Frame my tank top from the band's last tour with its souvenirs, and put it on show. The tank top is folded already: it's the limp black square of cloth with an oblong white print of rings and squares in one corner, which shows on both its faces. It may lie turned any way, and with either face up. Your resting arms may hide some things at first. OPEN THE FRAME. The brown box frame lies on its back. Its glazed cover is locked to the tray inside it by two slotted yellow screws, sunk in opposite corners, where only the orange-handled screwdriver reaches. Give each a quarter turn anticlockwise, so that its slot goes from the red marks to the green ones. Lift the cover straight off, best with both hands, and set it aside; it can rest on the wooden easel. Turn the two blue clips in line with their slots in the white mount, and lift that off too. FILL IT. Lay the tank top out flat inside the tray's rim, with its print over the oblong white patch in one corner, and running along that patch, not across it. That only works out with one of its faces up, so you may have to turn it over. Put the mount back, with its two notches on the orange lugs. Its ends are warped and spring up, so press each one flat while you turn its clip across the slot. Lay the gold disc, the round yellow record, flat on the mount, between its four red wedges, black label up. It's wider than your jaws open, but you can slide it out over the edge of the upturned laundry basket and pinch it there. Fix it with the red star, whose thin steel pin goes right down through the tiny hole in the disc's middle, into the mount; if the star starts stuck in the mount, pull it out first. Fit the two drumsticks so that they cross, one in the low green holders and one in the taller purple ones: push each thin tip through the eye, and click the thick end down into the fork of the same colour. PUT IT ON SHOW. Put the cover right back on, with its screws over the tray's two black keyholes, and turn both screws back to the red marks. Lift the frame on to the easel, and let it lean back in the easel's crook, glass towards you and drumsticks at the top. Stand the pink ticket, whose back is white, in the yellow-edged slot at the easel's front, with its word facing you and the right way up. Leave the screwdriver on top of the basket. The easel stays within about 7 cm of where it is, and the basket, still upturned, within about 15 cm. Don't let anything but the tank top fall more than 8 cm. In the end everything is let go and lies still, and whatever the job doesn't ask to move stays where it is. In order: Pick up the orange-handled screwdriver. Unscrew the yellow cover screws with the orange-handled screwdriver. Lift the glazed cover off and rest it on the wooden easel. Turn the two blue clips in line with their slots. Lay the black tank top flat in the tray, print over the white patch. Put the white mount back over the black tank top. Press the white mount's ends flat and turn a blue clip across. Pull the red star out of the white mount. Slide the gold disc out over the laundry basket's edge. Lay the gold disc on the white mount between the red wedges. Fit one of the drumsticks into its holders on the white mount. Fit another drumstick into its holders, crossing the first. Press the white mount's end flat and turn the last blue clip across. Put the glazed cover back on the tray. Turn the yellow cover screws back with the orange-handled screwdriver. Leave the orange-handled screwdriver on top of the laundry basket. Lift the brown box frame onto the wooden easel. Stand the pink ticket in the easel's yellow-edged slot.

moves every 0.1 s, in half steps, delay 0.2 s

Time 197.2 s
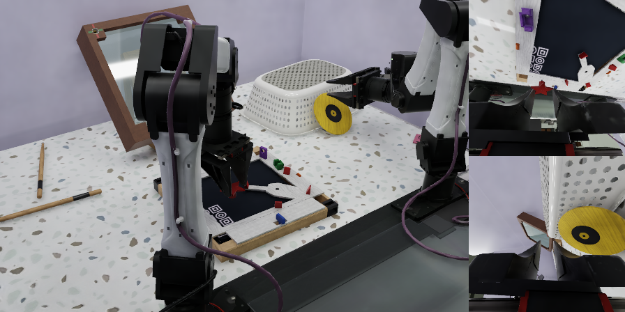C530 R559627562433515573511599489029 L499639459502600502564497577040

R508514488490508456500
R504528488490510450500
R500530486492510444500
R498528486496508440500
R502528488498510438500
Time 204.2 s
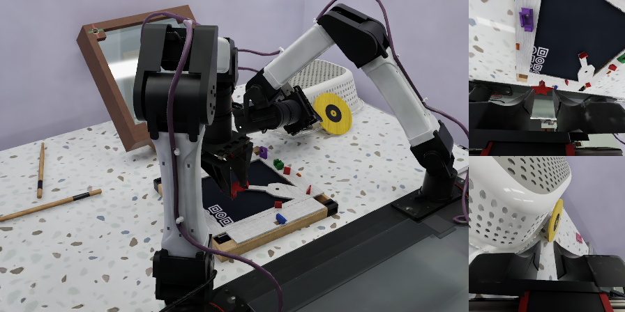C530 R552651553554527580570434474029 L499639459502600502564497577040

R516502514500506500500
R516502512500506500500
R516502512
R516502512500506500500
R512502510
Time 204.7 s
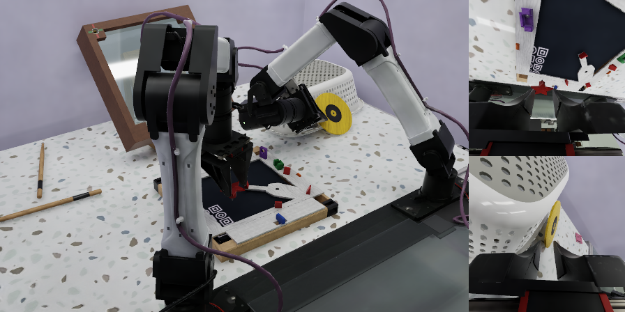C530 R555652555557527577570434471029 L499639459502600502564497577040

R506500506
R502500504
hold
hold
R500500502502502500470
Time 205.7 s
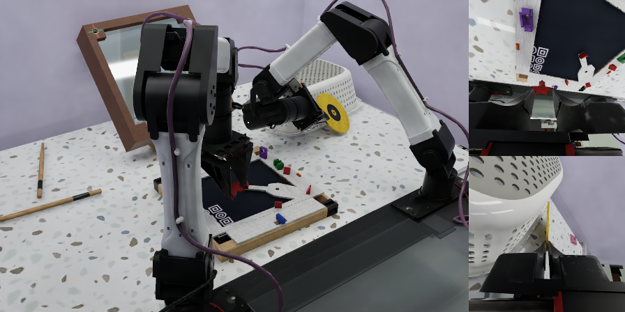C530 R558650556559524577565430472004 L499639459502600502564497577040

R490514502502504512496
R494510500502504512496
R496508498502504510496
R498504494502504510496
R502500490502504510496
R498496490502500510496
R496494492500498510496
R500486488498492506496
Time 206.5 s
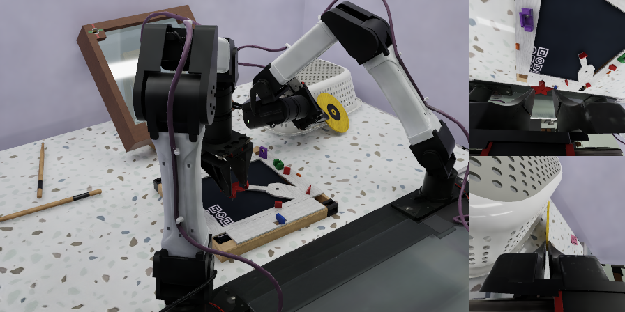C530 R558650557560525576567432470004 L499639459502600502564497577040

R504478484496486502496
R514468476496482496496
R522458472494482492496
R518464474494484486497
R514472480494486480497
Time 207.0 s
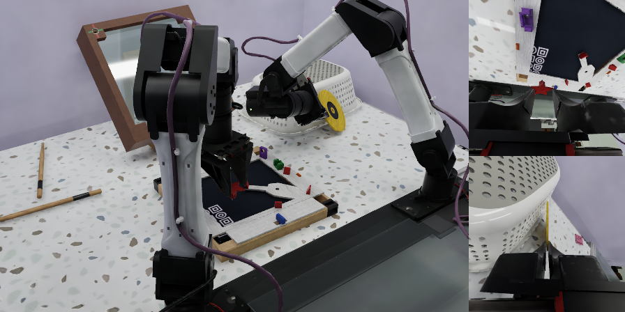C530 R558648556555529579575441470004 L499639459502600502564497577040

R510486482492488476497
R514492482492490472497
R516490482492490472497
R518490482492492472497
R516490484494492476497
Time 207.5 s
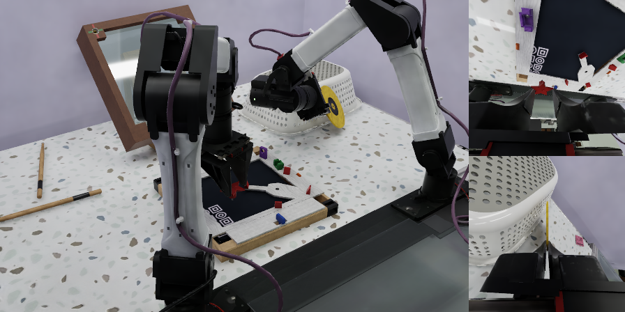C530 R558645555551530581577443472004 L499639459502600502564497577040

R514486490496496482497
R514486496500498486497
R510486500502500490497
R506488502504500494497
R502492502
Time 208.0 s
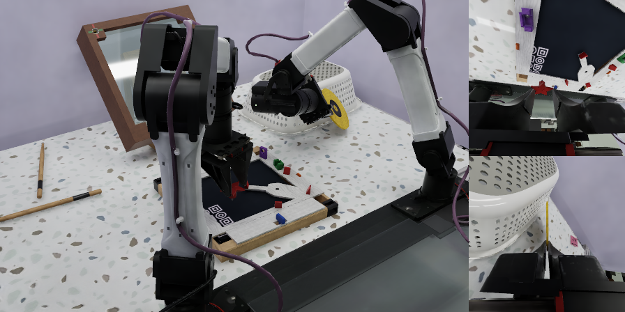C530 R560645553551529581572435477004 L499639459502600502564497577040

R498496502
R496498502
R496500502
R494502502
R494502502
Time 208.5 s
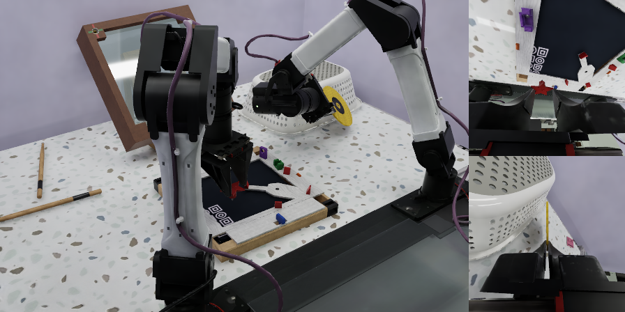C530 R561643553552526581570433477004 L499639459502600502564497577040

R494502502
R496502502
R496500502
R496500502
R496500502
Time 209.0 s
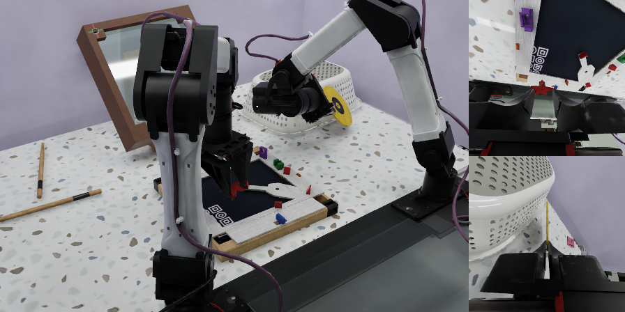C530 R561643553552526581571433476004 L499639459502600502564497577040

R496502502
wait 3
R494484496494486492497 L490500510
R488468490490474484497 L478500522500504500490
R492452480488466478497 L468500534
R496442474490462476497 L464500540
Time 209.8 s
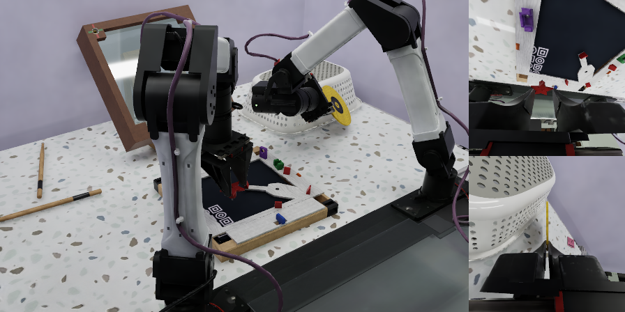C530 R560642553549527583571432480004 L498639459502600502564497577040

R500446472490462474497 L466500540500504502490
R504454468488462472497 L468498538500502502490
R500460464488462470497 L478498526
R498466460488462470497 L486498512
R492478456486462470497 L494498500
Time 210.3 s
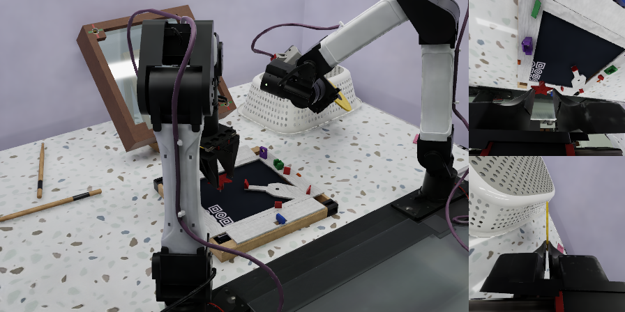C530 R559630547531526591565424499004 L492639468502600503563497578040

R492488452486462470497 L496498498
R486498446484462472497
R482506442484462472497
R480512438482460472497
R482518436482460468497
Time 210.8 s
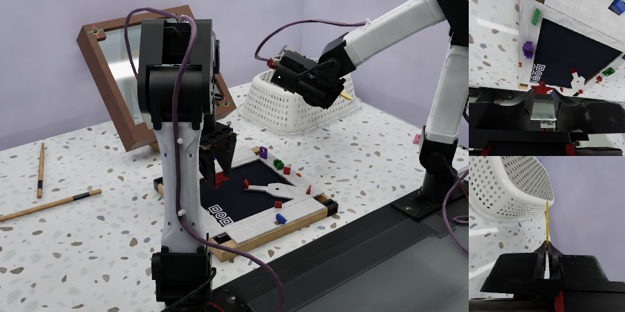C530 R557623539515525596553417514004 L491639468502600502564497577040

R486520436480460466497
R486520436482462466497
R486520434482462466497
R486518434482462466497
R482516432482462468497
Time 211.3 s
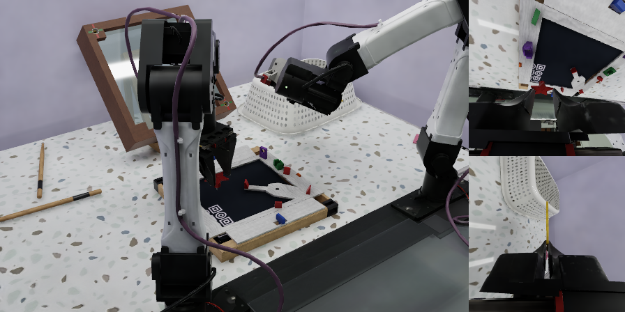C530 R550622526493530595535412531004 L491639467502600502564497577040

R480514432482462470497
R474510428482462472497
R470512426484462472497
R466514422484462472497
R464520418484462470497
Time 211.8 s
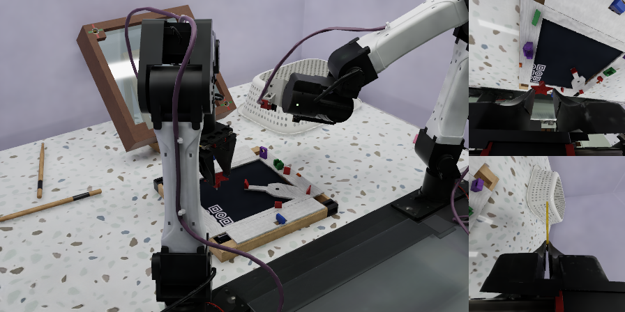C530 R544622512475538589512410542004 L491639467501600502564498577040

R462528416486462468497
R462532414486462466497
R476530436488472470497
R474528436488474472497
R472528432488472472497
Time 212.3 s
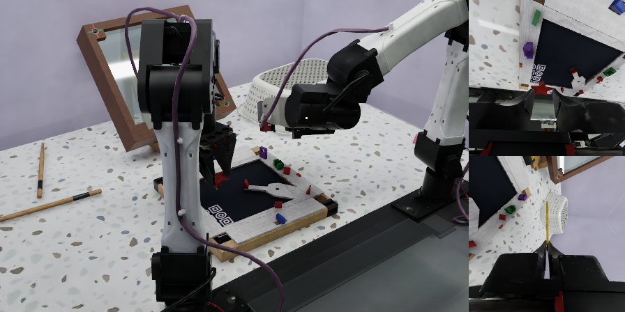C530 R536623497459547579491413548004 L491639467501600502564498577040

R476528440490476476497
R474532436490474478497
R476534440490478480497
R472532442490478482497
R474538448492482486497
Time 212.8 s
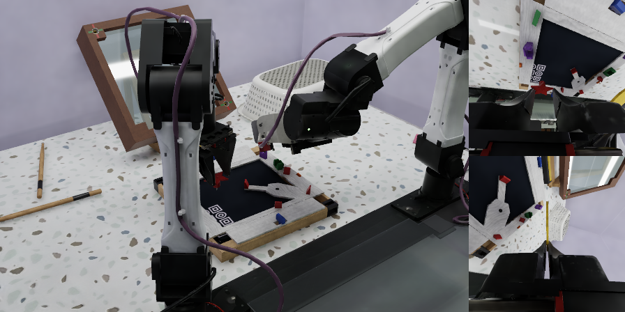C530 R531624487454552571479415548004 L491639467501600502564498577040

R480542460492488488497
R482544466492492492497
R484538472492494494497
R486536476492494494497
R490536480492496494497
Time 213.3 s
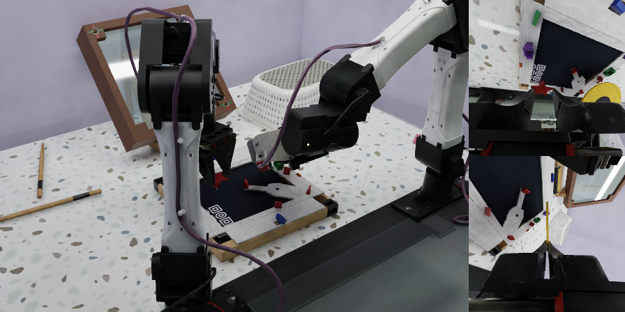C530 R527629480451556567470417547004 L491639467501600502564498577040

R492538482494496494497
R494540482494496492497
R494542482494496492497
R496540484494496492497
R498536486494498492497
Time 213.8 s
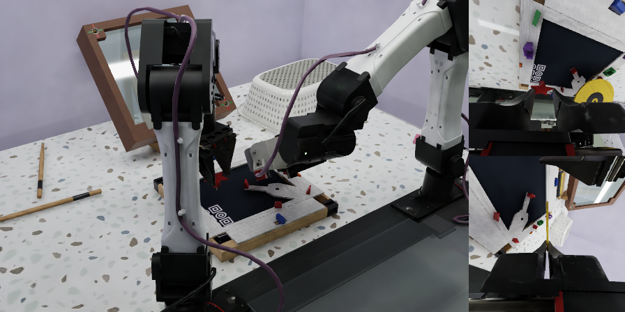C530 R526631479451556567469417547004 L491639467501600502564498577040

R500532488494498492497
R502528490494498492497
R502526492494498494497
R502526492494498494497
R502526492494498494497
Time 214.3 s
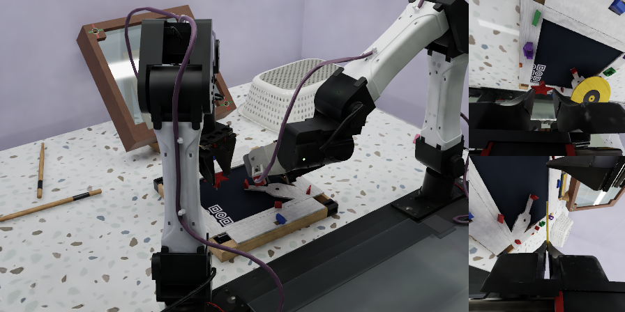C530 R525632478451556567468417546004 L491639467501600502564498577040

R502524492496498494497
R504520496498498494497
R504512498
R506506502
R504502504
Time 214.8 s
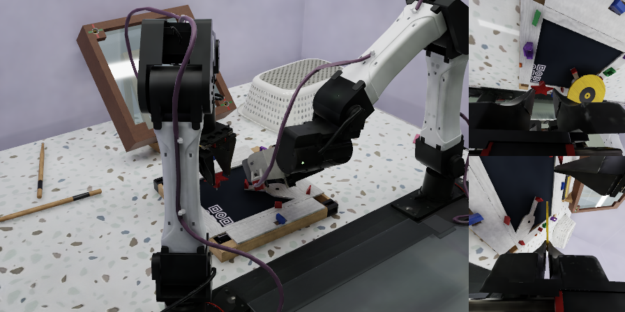C530 R525635477451559565467419548004 L491639467501600502564498577040

R504502504
hold
hold
hold
hold
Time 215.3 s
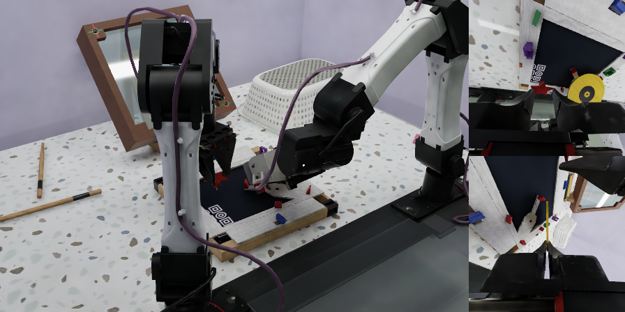C530 R526636477452559565465419548004 L491639467501600502564498577040

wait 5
R498508500498500502497
R496516502498500504497
R494518502
R494518502
R494516502
R496520504
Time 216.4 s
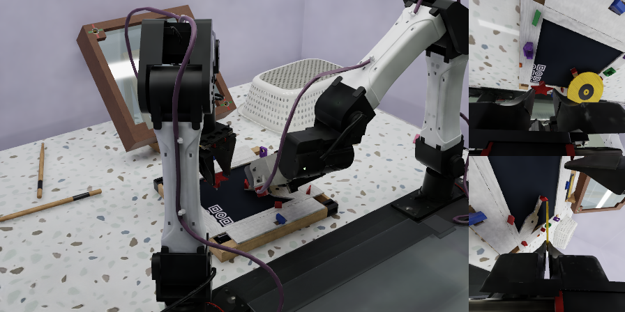C530 R526638477451559564465419548004 L491639467501600502564498577040

R500522504
R500524506502502498497
R500520506
R498514504
R498508504
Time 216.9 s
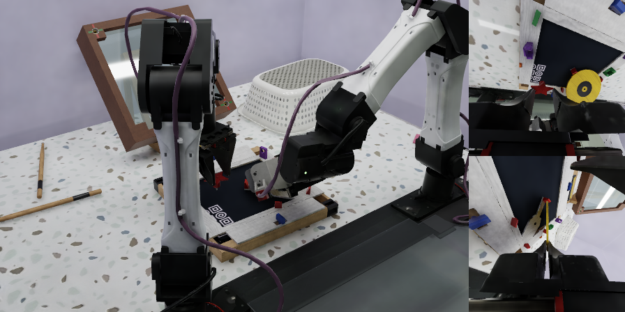C530 R526641477451559564466419548004 L491639467501600502564498577040

R498504504
R498504504
R498504504
R498504504
R498504502
R500502502
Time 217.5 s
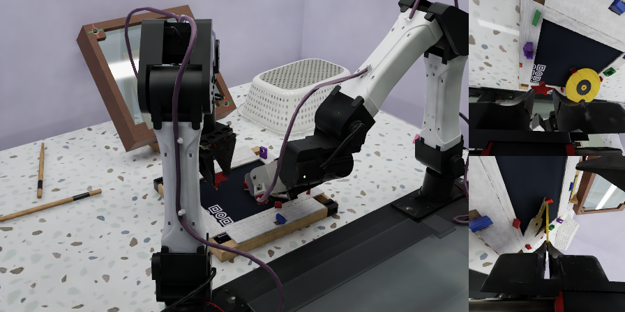C530 R526642477451559564465419548004 L491639467501600502564498577040

hold
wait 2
R500502500498502500523
R500502500498502500523
R500502500498500500520
hold
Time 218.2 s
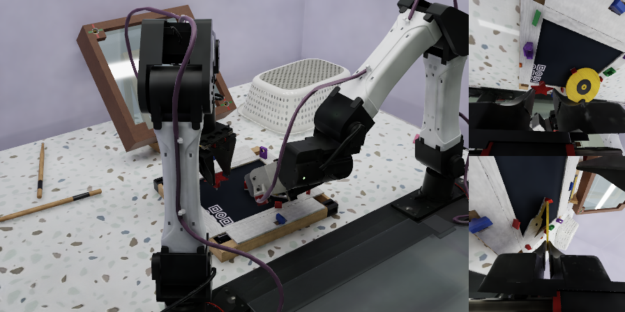C530 R526642477451559565465419547025 L491639467501600502564498577040

hold
hold
hold
R500498500498502502500
hold
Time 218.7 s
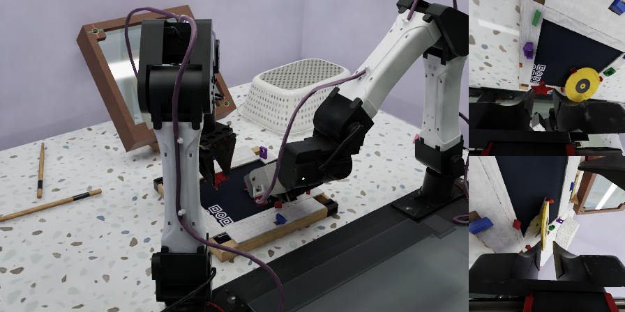C530 R526643477451559564465419548026 L491639467501600502564498577040

R504508492
R508516486
R512526482
R514536480
R516540480
R514540480
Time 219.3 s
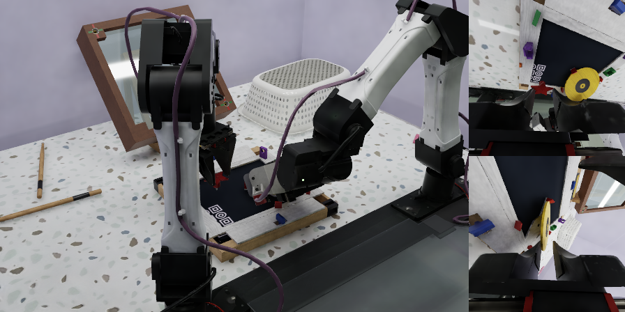C530 R527645477452559565468420550026 L491639467501600502564498577040

R514534482
R514530484502500498500
R518522482 L504500502502496498490
R520516480 L504500504502492498490
R528508480504500496500 L532500516504494496490
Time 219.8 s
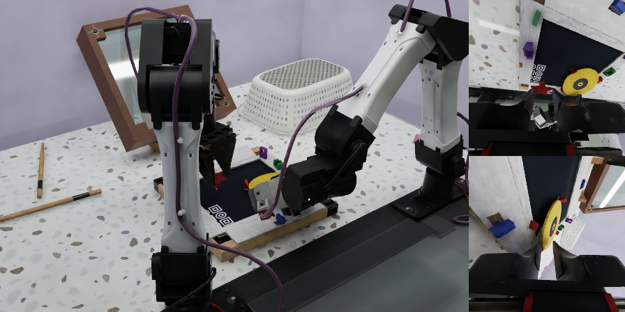C530 R529650475453560565467420550026 L491639467501600502564498577040

R534502482506500494500 L560500526504496494490
R532500486508500492500 L564500530504498492490
R526490476506498494500 L580500538506500490490
R520482462504496496500 L582500540506498490490
R514478460504494498500 L572500536506498492490
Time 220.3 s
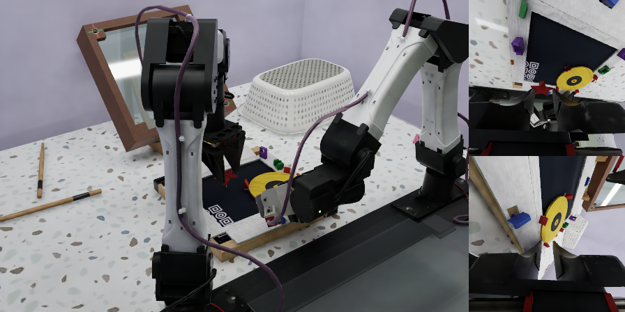C530 R533652471453560565468420550026 L498639471503600503563496577040

R508482468 L580500540508500490490
R508490486 L578500538506498490490
R506494494504500496500 L574500536506498490490
R504494494 L570504534504500492490
R502494492 L560506526504500492490
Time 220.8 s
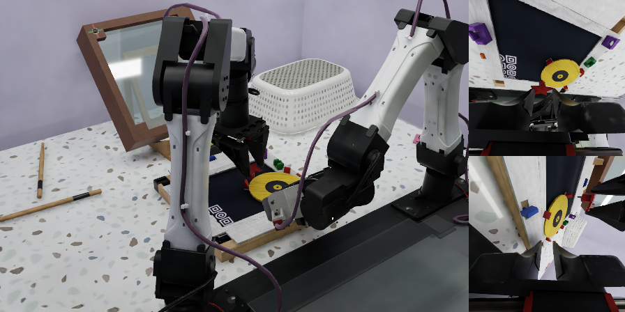C530 R534650467452560564468420550026 L511639477506600506564492576040

R500496492 L552508524502500494490
R502498494 L546508518
L542506516502502494490
L532510512500502496490
L526512508
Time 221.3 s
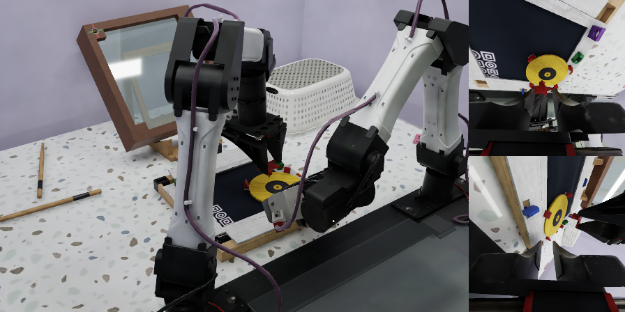C530 R534649466452559565466420549026 L518641481507600506565491576040

L522516508498500498490
L520518504496500498490
L520518504
L518512502
L516506502
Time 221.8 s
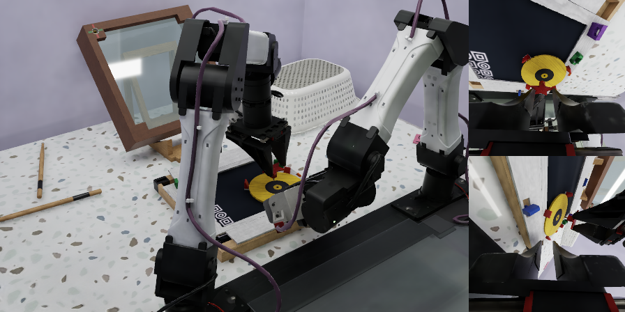C530 R534649466452559565466420549026 L520644482507600504565493576040

L516502502
L516502504
L514502502
L510502502
L506500502
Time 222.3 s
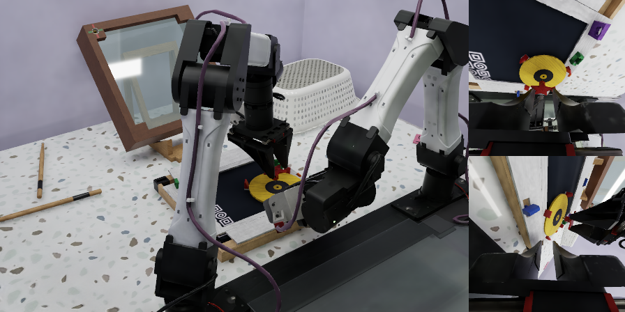C530 R534649466452559565466420549026 L521644482507600504565492575040

hold
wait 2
L498502502502498506490
L494504502504498514490
L496506502504498516490
L498508502504498518490
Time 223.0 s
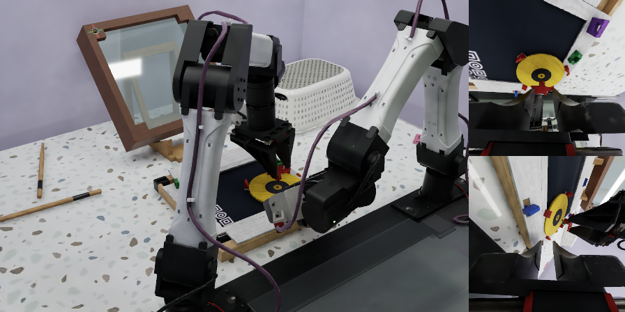C530 R534649466452559565466420549026 L523644482508600504565492576040

L496506502504498516490
L492506500504498516490
L490504500502498512490
L486502500502498510490
L486502500500498508490
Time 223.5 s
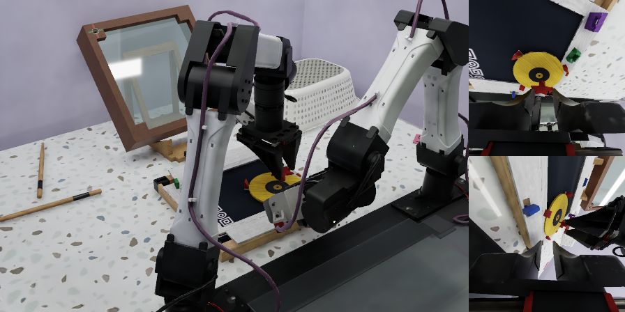C530 R534649466452559565466420549026 L525645482502600506565494575040

L486502500500500508490
L488502500500500506490
L488502498
L492500498
L494500496
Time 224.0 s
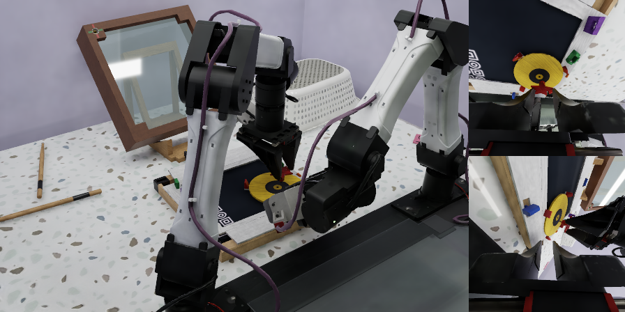C530 R534649466452559565466420549026 L524645483500600507565495576040

L496500498
L496500498
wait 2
L496504498498500500490
L492506496496498502490
L494506494
L494506496
L496504498
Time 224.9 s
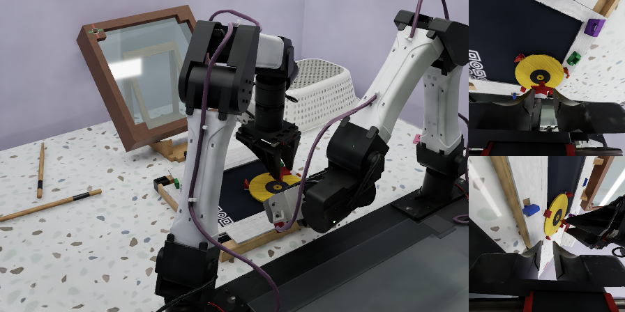C530 R534649466452559565466420549026 L523646482498600507565496576040

L496504498
L496504500
L498504500
L498504500
hold
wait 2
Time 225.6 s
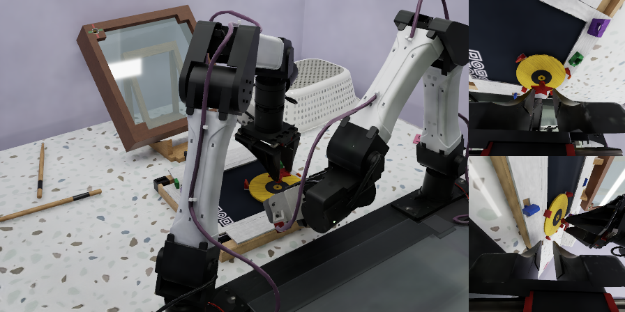C530 R534649466452559565466420549026 L523646482498600506565497576040

hold
L498504498
L498508498
L498512498496500500490
L498518496
L498516494
L500510496
L500506496
L502504496
L502504496
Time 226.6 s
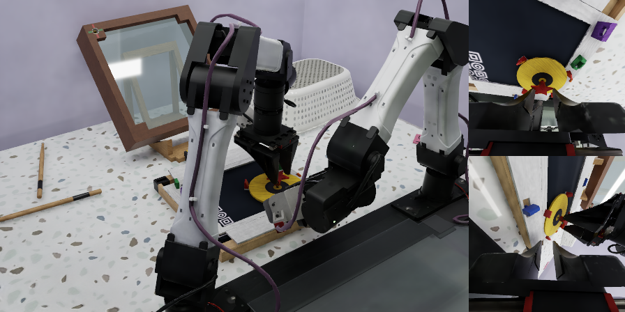C530 R534649466452559565466420549026 L522648482497600504565499576040

L502504496
L500504494
L500504494
L502504496
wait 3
L502502498498500500490
L502506498
L502508498496500502490
L502512498
L502514498
L500514500
L498512498
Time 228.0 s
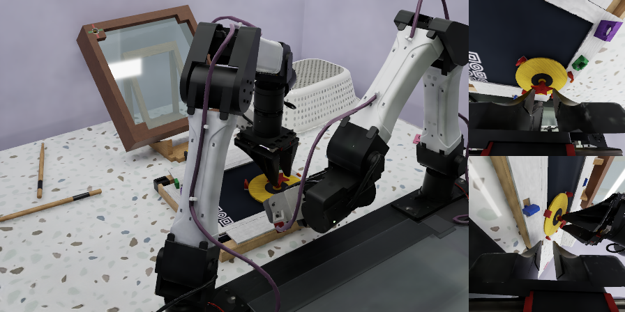C530 R534649466452559565466420549026 L522649482498600504565499576040

L498512498
L498512498
L498512498
L498512496
L498512496
L498510496
L498510496
L498506498
L498506498
L498506498
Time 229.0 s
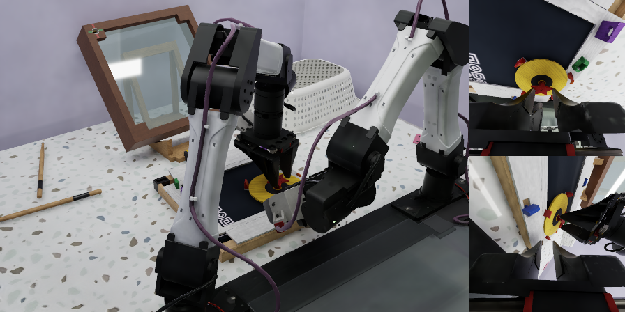C530 R534649466452559565466420549026 L522650482497600503565499576040

L498506498
L498506498
L498506498
L498506498
L498506498
L498506498
L498506498
L500502500
L500498500500500500490
L500498500500500500523
L500498500500500500523
L500498500500500500522
L500494502
L500488504
L500486504
L500486504
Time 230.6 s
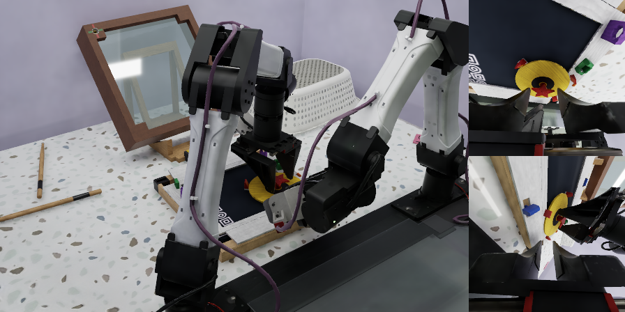C530 R534649466452559565466420549026 L522651481497600501565501576061

L498488496500500500500
L494488486496500502500
L494462488496504502500
L496438492498510500500
L484418504504520498472
L474410514510532494472
R494502496500494498500 L446430506506542494480
R488504490500490496500 L420446500504548494500
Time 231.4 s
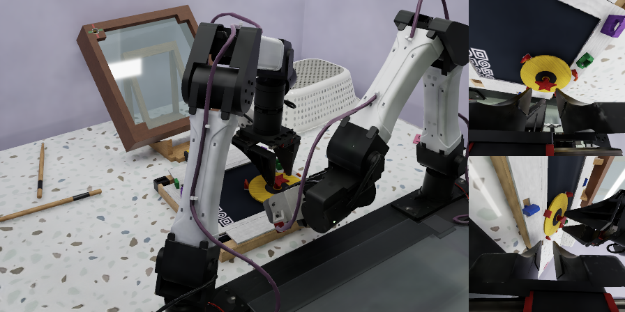C530 R534649466452559565466420549026 L521645480496600499569503572035

R488504490500490496500 L430460498502542494500
R482496496496484494524 L430468496502544494500
R476488500492478494524 L430474490500550496500
R478486502492478494517 L444478488502544496500
R470478502488476498500 L434478488502546494500
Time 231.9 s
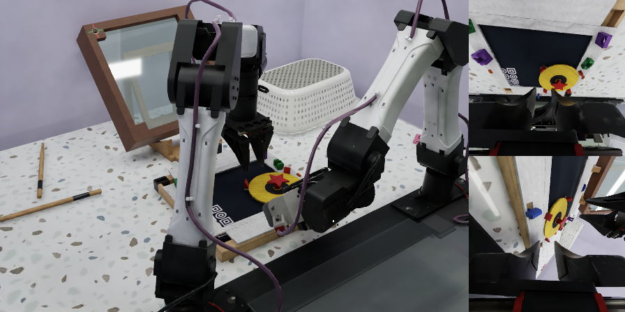C530 R533649466450560562459420544049 L506641481497600500583503556034

R464478504490472498500 L424478488502548494500
R470486506492476498500 L438478492502542494500
R466482504492472500500 L432478492502546494500
R462480500492470502500 L430480490502550494500
R466484500492474502500 L444480492504544494500
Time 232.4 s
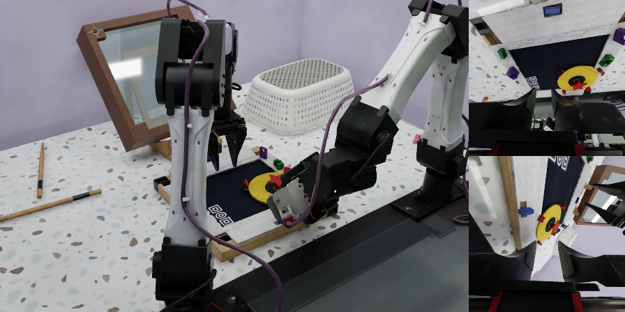C530 R529645467443563553452422541050 L493640480498600498592502539034

R462478500494470506500 L434478492504546494500
R458476500496466510500 L428478492504548492500
R464480500498470510500 L440478492504542492500
R468480506498474512500 L434478496506544492500
R474482510498478512500 L430478500508548492500
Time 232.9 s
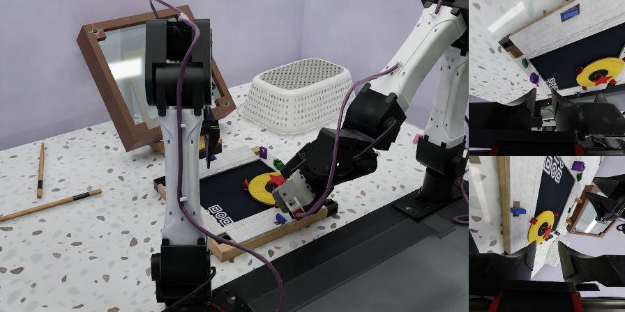C530 R525641470433562541446422530050 L478639479500600496599500514034

R480488512498482510500 L446478502510544494500
R482488506496488508500 L438478506512546494500
R478490494492492508500 L430480510512548494500
R480494490492496506500 L440480512512542494500
R484498494492498506500 L434488514514544494500
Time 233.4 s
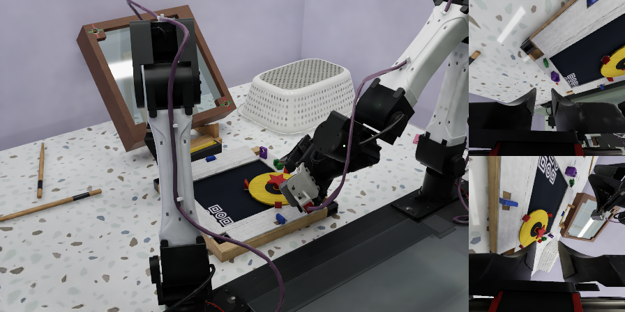C530 R524639472428559536445419523050 L464639477502600496600498492034

R486498494492498506500 L428496514512548494500
R488498496492500504500 L442500514512544494500
R492500496494500502500 L434506516512546494500
L428512518512548494500
L440514518510542492500
